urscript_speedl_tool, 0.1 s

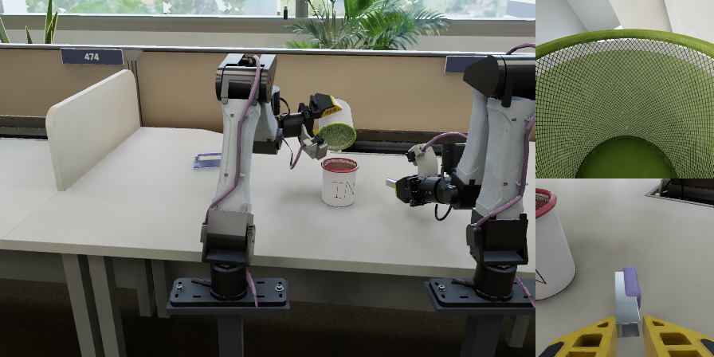R 321 476 1043, -40 32 86, 91 0 42, 16. L 164 346 1146, 98 -4 19, -4 91 42, 84. Camera 536, 0 40 92, 100 0 0

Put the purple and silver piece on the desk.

speedl(in_tool([-0.031, 0.001, 0.014, 0.00, 0.00, 0.00]), a=5) # right
rq_move(226) # right
speedl(in_tool([-0.030, -0.006, -0.016, -0.11, -0.13, -0.22]), a=5) # left
rq_move(45) # left
